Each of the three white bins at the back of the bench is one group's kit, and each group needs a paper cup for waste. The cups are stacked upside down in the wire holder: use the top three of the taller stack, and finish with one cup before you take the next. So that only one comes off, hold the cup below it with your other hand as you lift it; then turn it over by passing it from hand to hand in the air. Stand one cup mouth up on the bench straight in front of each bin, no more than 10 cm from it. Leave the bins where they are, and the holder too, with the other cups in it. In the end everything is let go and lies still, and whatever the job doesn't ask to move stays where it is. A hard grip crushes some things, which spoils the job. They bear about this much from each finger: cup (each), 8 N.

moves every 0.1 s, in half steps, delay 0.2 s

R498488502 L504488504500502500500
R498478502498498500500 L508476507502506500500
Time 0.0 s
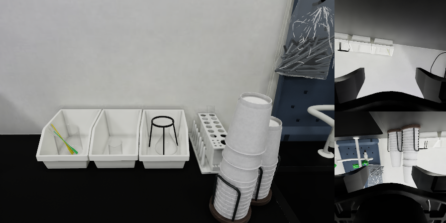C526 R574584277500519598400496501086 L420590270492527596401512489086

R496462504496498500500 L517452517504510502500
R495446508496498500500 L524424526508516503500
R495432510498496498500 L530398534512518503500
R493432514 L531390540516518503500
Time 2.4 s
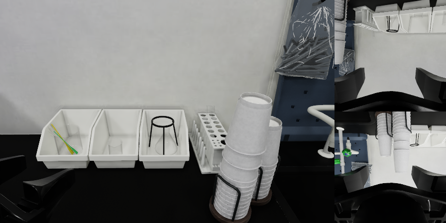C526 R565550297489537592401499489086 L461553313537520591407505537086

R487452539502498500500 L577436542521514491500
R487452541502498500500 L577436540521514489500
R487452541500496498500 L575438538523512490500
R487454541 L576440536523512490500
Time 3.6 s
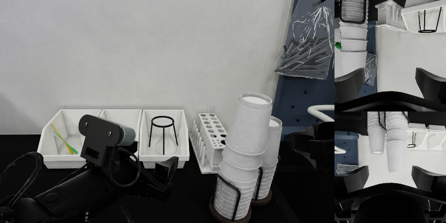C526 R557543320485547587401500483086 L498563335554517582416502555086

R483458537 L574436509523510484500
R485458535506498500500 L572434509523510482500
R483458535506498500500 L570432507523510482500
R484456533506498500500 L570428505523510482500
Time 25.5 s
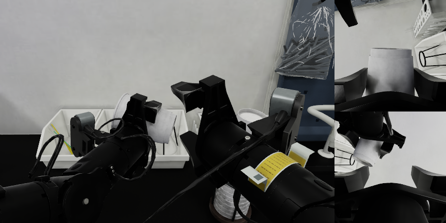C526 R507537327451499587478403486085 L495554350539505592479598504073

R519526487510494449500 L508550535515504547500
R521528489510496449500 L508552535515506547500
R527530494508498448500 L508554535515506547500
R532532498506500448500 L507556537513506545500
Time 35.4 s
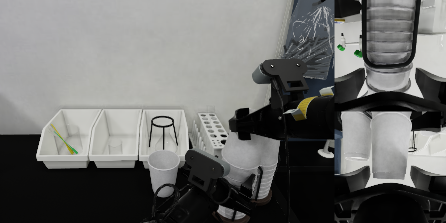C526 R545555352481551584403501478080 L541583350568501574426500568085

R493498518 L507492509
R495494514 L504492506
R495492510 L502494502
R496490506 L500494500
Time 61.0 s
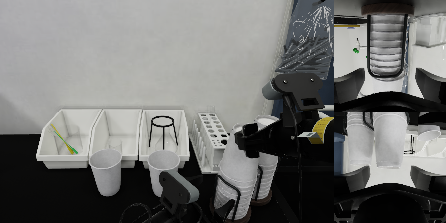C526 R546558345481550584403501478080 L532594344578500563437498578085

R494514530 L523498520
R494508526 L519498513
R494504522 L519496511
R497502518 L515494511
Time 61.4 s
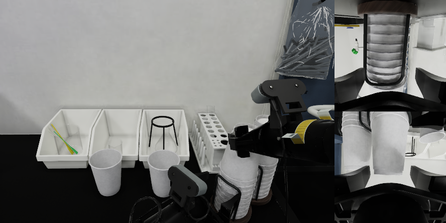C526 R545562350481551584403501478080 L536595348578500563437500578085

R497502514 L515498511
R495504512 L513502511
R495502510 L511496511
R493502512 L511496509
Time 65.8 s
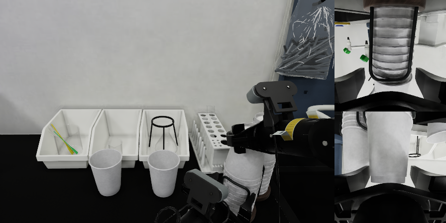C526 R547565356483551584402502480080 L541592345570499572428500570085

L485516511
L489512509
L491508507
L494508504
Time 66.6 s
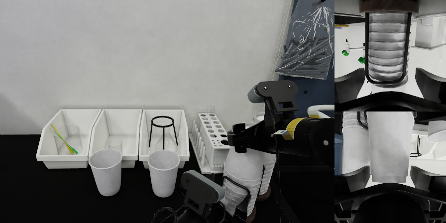C526 R547565356483550585402502480080 L540594346569500573427499569085

L504502502
L506502506
L509500509
L511498511
L511498511
L511498511
L511500513
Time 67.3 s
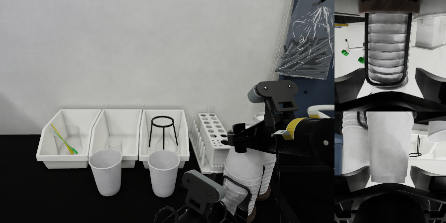C526 R547565356483550585402502480080 L541594347569499573427499569085

L509502511
L507502509
L504502506
L502500504
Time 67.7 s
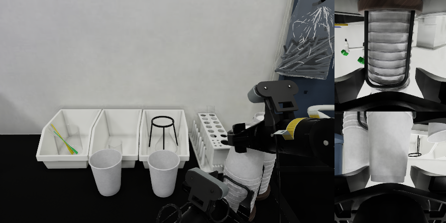C526 R547565356483550585402502480080 L542594348569499572428499569085

hold
hold
hold
hold
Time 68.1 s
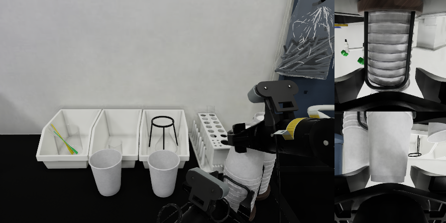C526 R547565356483550585402502480080 L542594348569500572428499569085

hold
hold
hold
hold
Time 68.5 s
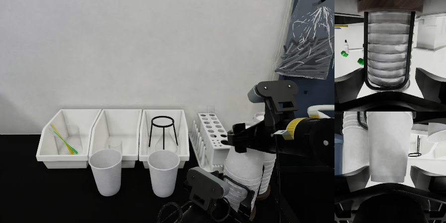C526 R547565356483550585402502480080 L543594349569500572428499569085

L502506502
L502510502
L504514504
L504516504
L506514506
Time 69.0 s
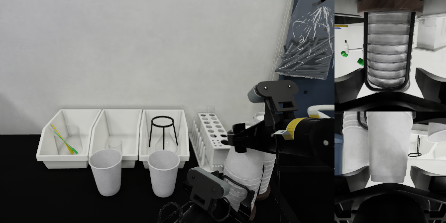C526 R547565356483550585402502480080 L543595349569500572428499569085

L507508509
L509506509
L511502509
L508502505
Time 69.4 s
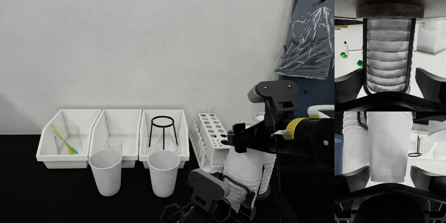C526 R547565356483550585402502480080 L544597350569500573427499569085

L504500502
hold
hold
L502496498
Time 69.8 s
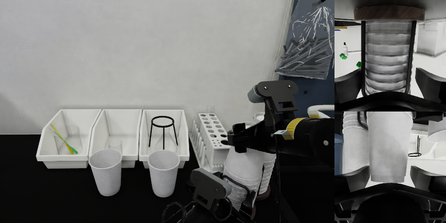C526 R547565356483550585402502480080 L545597352569501573427499569085

L502496498
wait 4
R500500500500500500495 L502498498500500498495
R500500500500500500495 L500498500500500498495
R500500500500500500495 L500498500500500498495
R500500500500500500495 L500498500500500498495
R500500500500500500495
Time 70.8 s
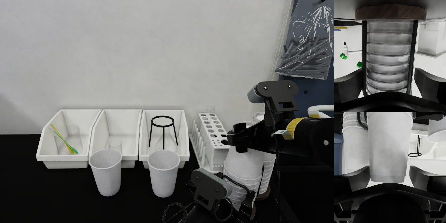C526 R547565356483550585402502480075 L545597351569501572428499569081

R500500500500500500495
R498500500500500500495
R498500500500500500495
R498500500500500500495
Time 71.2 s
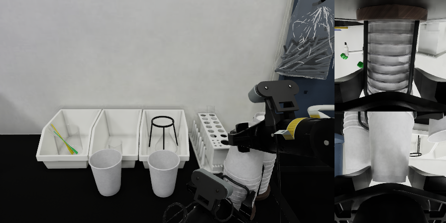C526 R547565357484550585402502480068 L545597351569501572428499569079

hold
hold
R496500500500500500508
hold
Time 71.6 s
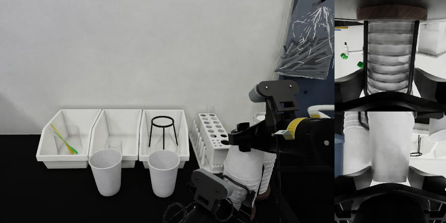C526 R547565357484550585402501481066 L545597351569501572428499569079

hold
hold
hold
R500488500
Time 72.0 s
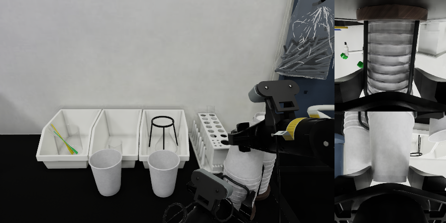C526 R547565357484550585402502481066 L545597351569501572428499569079

R500474498
R500438498
R500406496
R500380494
R501370490
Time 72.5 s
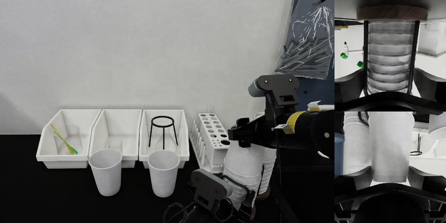C526 R547561357484551585402502481066 L545597351569500572428499569079

R503388488
R503412486
R503452490
R502480494
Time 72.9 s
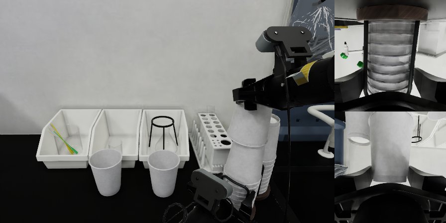C526 R547541357484550585402502481066 L545597351569500572428499569079

R502496496
hold
hold
hold
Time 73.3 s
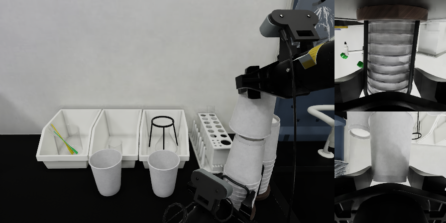C526 R547537357484550585402501481066 L545597351569500572428499569079

R502496500
hold
hold
hold
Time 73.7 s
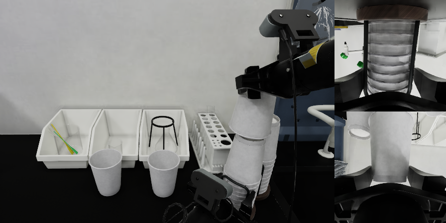C526 R546537356484550585402502480066 L545597351569500572428499569079

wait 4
L494500500500504502500
L490500499500508502500
L488502497500510502500
L486502495500512502500
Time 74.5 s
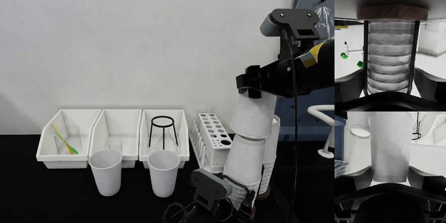C526 R547537356484550585402502480066 L545597351570500572428500570079

L484502495502512502500
L484502495502514502500
L484502495500514502500
L486502495500512502500
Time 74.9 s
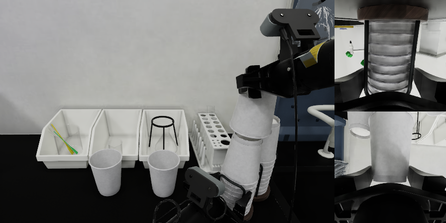C526 R547537356484550585402502480066 L543597351574500567433500574078

L490502495500508502500
L494504496
L496504498
L496504498
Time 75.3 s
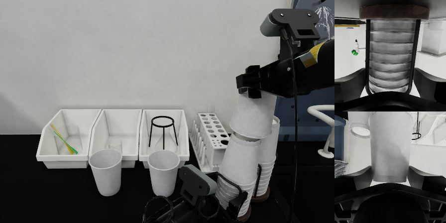C526 R547537356484550585402502480066 L541597351578499562438500578077

L496506498
L496506498
L498504498
L498504500
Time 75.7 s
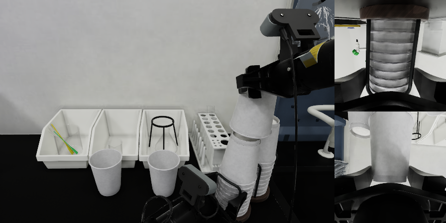C526 R547537356484550585402502480066 L541597350579499562438500579077

L500504500
hold
hold
hold
R498490500 L500504500500498502509
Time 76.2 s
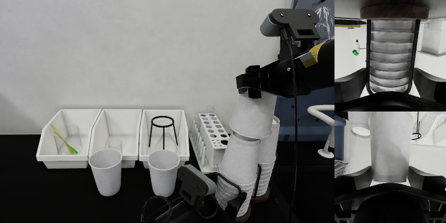C526 R547537356484550585402502480066 L541597350579499562438500579077

R496480500500498500500 L500504500498498502509
R484476501504496504500 L493502491498500502505
R470478500505494508500 L485500483
R458486501505494514500 L466498469
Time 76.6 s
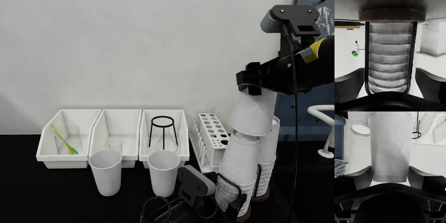C526 R546535357483550585402501480066 L540598350578500562438499578085

R450488502507496521500 L453494458
R446488504506498529500 L445474456499498490500
R446490504506500532500 L445456460493494485500
R446496502504500532500 L448442468487490479500
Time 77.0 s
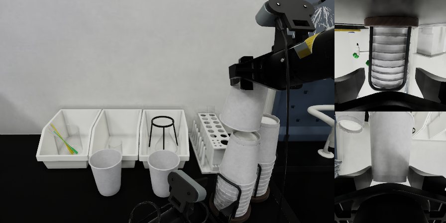C526 R541533357478547586403495478066 L534598345578504563437500578085

R446500500502500532500 L450436472482488477500
R446500498502498534500 L450440474478488472500
R446500498502498534500 L448446472478488472500
R446500496501498536500 L448456470476490474500
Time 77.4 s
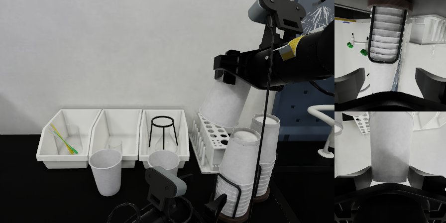C526 R533532357472541587405479479066 L524588340573501568432511573085

R446500496501500536500 L446462468476490474500
R446500494501500536500 L446464470476488472500
R448500494501500536500 L446468472476486472500
R448500492501498536500 L445470478474484470500
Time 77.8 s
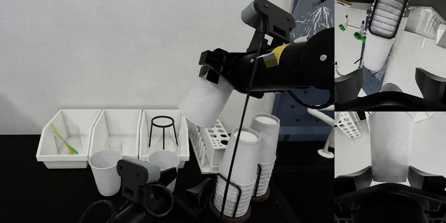C526 R525533357465536587410462479066 L514577336567499574430530565085

R451502490499498538500 L447470482472484468500
R451502490499500540500 L451474488470484468500
R451502488499500540500 L454478493470484466500
R451504486499500540500 L462482495472486466500
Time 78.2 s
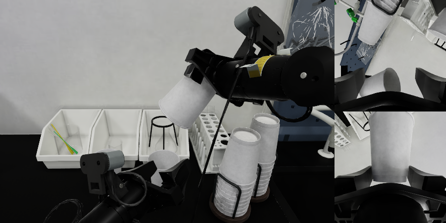C526 R517534356459529586419445480066 L503566333557496582431551551085

R453506485499500540500 L470486498472488466500
R455508483499502542500 L480490499472490466500
R459508483499502542500 L490492499472492466500
R461512479499504544500 L498496500473496464500
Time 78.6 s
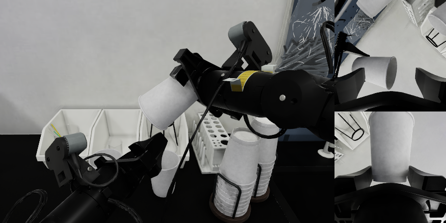C526 R510535354454522586433428483066 L492556332546494589440572535085

R466514477499504544500 L504496500475498464500
R472516476497506544500 L510496501476502466500
R478516476497506542500 L516498501478504468500
R484514477497508538500 L522504502480504472500
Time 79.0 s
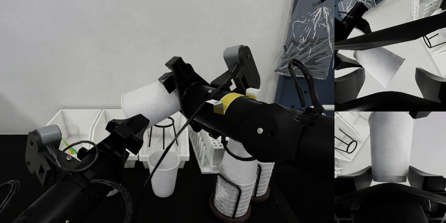C526 R504539351453514587451414487066 L487550332538496593458588521085

R489514479497506536500 L524508502482506475500
R493510481498506532500 L526512502484506479500
R495508482498506530500 L528516502485508481500
R495508484498504526500 L530516502485508481500
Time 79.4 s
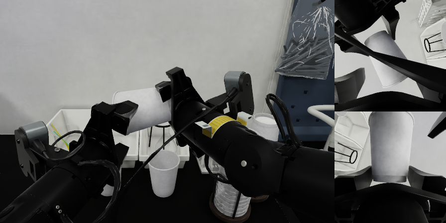C526 R501542348455507589471405493066 L485546331534497594478597512085

R497508484496504524500 L530516502485508481500
R497508484496502524500 L532516502485508483500
R497508484496502524500 L532516502487508485500
R497508484499502520500 L534522504490510495500
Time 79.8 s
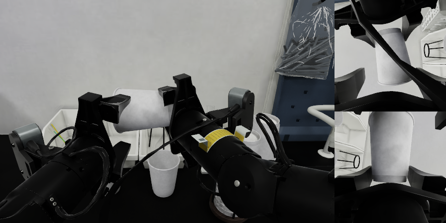C526 R501544346458504591487401498066 L484543331533497594495600505085

R497506484499502516500 L534526504494510502500
R497502488501500508500 L534530504495508508500
R497500490 L534530506497508512500
R495498492 L534530506497508512500
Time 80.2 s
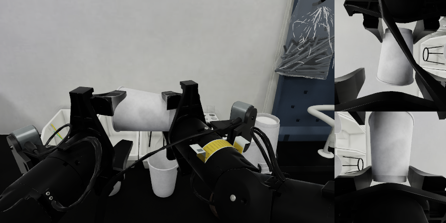C526 R501546345460502592500400502066 L484542331533497594505600501085

R495498492504498494500 L534530506497508514500
R495496492504498494500 L532530506497508512500
R495498492504498494500 L524526504497506510500
R495498492504498494500 L514516503500504506500
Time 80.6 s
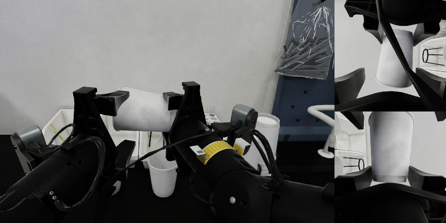C526 R502546345461502592502400503066 L486543331534498594504600501085

R496496494504498496500 L504504502
R498494496
R498494498
R500494498 L496498502
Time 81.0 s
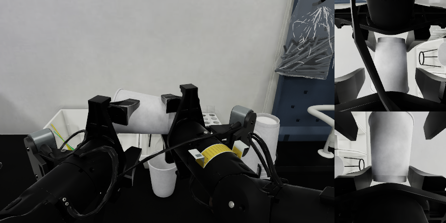C526 R501547344460502592500400502066 L489546331537500593499600500085

R502494498 L496498502
R502496498
hold
hold
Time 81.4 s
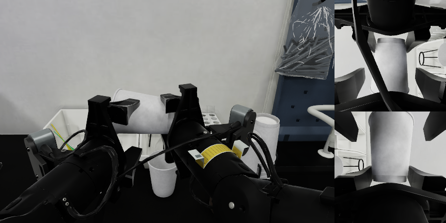C526 R501547344460501592499400501066 L489546331537500593500600500085

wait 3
L503498510
L509498521
L512498533
L515502537
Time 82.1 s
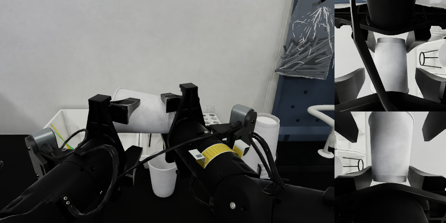C526 R501546344460501592500400501066 L489545332537499593500600500085

L513504535
L514504529
L510502525
L509500521
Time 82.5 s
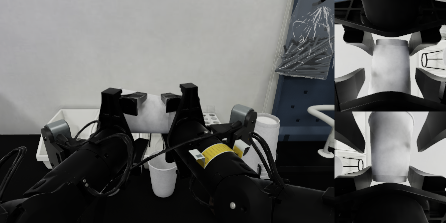C526 R501546344460501592500400501066 L491545338537499593500600501085

L507498517
L505496512
L503496512
L503494510
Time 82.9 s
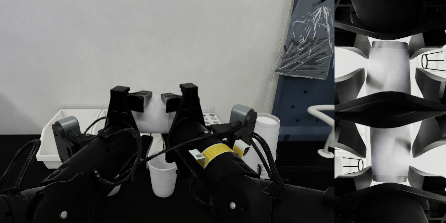C526 R501546344460501592500400501066 L493546342537500593500600500085

L503494510
L503494510
L502494506
L500494502
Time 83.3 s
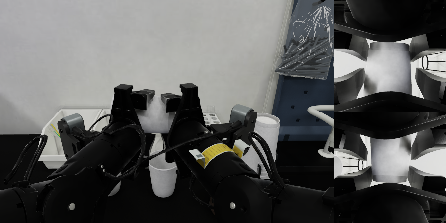C526 R501546344460501592500400501066 L494546344537500593500600500085

L498494500
L498494498
L498492498
L498492498
L498492498
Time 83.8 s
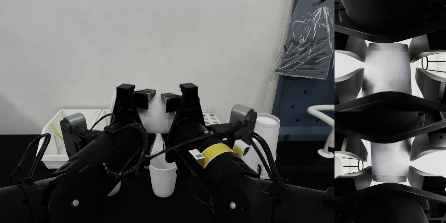C526 R501546344460501592500400501066 L494546345537500593500600500085

L498494498
L498494498
L498494498
L498494498
L498494498
L498496500
hold
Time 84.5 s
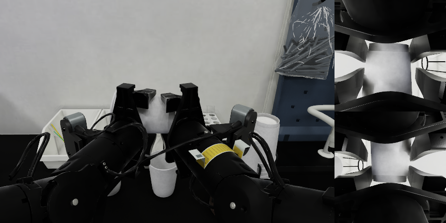C526 R501546344460501592500400501066 L494546345537500593500600500085

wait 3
L500500500500498500495
L500500500500498500495
L500500500500500500495
L500500500500500500495
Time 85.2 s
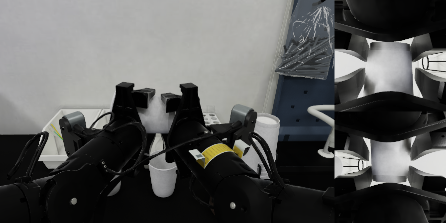C526 R501546344460501592500400501066 L494546345537500593500600500082

L502500500500500498495
L502500498500500500495
L500502500500500500495
hold
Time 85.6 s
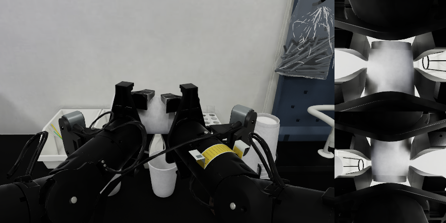C526 R501547344460501592499400501066 L494546345536500593500600500075

hold
hold
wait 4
R500498502500500500519
R500498502500500500519
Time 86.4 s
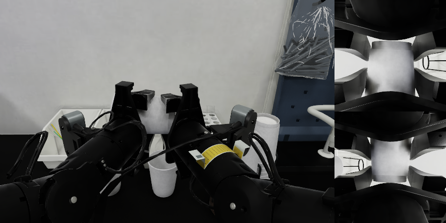C526 R501547344460501592499400501066 L494545345536500593500600500074

R498498500500500500510
hold
hold
hold
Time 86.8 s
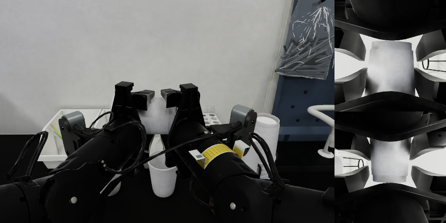C526 R501546344460501592500400501084 L494546345536500593500600500074

R505502488
R510504477
R519506453 L494502504
R527512434 L487504507502498504500
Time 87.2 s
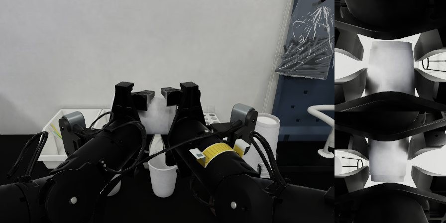C526 R501545343460500592500400500084 L494546345537500593500600500074

R534514424 L467514516503494512500
R538514425 L446522524507488521500
R539516431 L432528529510486533500
R541518435 L426528529513486543500
